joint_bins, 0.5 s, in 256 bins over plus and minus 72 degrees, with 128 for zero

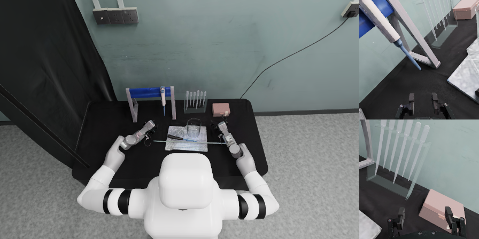R joints 12 35 -27 -80 16 -7 -2, 590 -218 98, 94 33 -11, 35 -87 36, 70. L joints -17 44 31 -91 -14 8 -16, 547 196 96, 79 -49 -37, -61 -69 -38, 32. Camera -136 5 1222, 54 2 -84, 3 -100 0

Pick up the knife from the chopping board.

128 128 128 128 128 128 128 255 103 130 143 132 135 140 91 112
